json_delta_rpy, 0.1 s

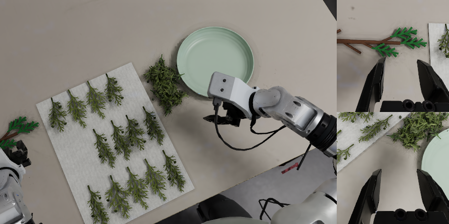R 301 -130 93, 41 57 -71, 80 -60 -2, 47. L 383 315 75, 70 2 -71, 4 -100 1, 41. Camera 89 54 926, 27 -11 -96, -36 -93 0

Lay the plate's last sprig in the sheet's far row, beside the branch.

{"right": {"grip": 0.58}, "left": {"position": {"x": -0.7, "y": 0.0, "z": -1.4}, "grip": 0.52}}
